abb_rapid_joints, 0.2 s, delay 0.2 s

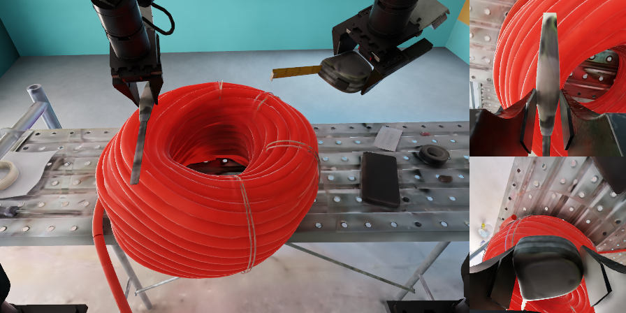R joints 16 98 98 -69 13 77, 369 -227 269, 40 -11 -91, -83 -47 -31, 75. L joints -30 101 96 -63 -17 -36, 344 162 243, 45 7 -89, 15 -99 0, 28. Camera -146 -11 528, 74 2 -67, 0 -100 -2
T_ROB_R: MoveAbsJ [16.4,97.6,97.6,-68.6,12.6,77.1], vmax, fine, tool0;
T_ROB_R: g_MoveTo 74.9;
T_ROB_L: MoveAbsJ [-30.4,101.1,95.8,-63.4,-17.0,-36.1], vmax, fine, tool0;
T_ROB_L: g_MoveTo 28.1;

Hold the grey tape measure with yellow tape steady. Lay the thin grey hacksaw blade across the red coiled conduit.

T_ROB_R: MoveAbsJ [18.5,95.2,97.4,-69.7,15.3,83.6], vmax, fine, tool0;
T_ROB_R: g_MoveTo 54.8;
T_ROB_L: MoveAbsJ [-31.1,100.9,94.1,-61.2,-19.1,-37.2], vmax, fine, tool0;
T_ROB_L: g_MoveTo 0.0;
